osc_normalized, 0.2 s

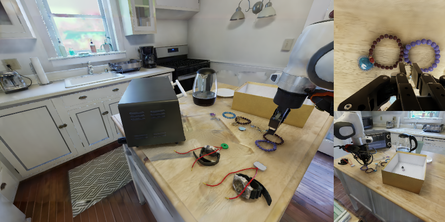R 384 -92 59, 8 -2 -100, -1 100 -2, 15. Camera 302 467 382, 71 -53 -47, -63 -78 -6

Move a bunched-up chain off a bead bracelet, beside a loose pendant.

[0.071, 0.050, -0.007, 0.000, 0.000, 0.000, 1.00]
